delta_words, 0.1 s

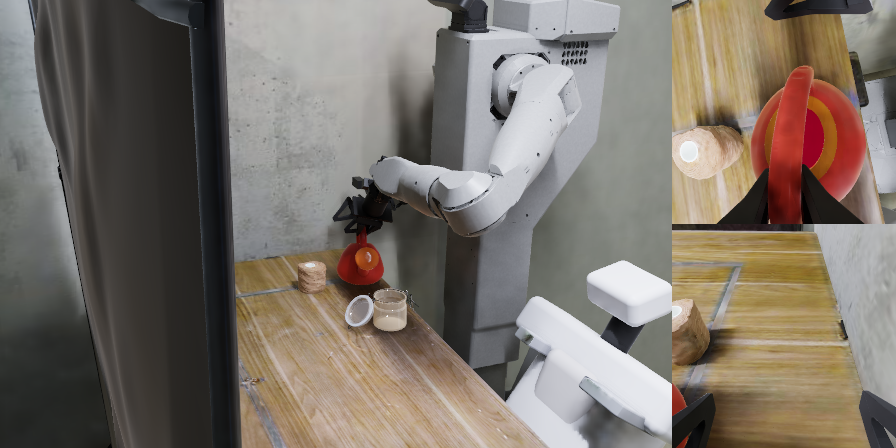R 18 759 2082, -87 38 -32, -35 0 94, 89. L 68 721 1914, -27 86 43, 96 23 15, 18. Camera 876, 0 34 94, 100 0 0

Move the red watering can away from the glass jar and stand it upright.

R right 0 tipaway 0 close 1 L left 3 up 39 near 1 tipaway 0 close 6
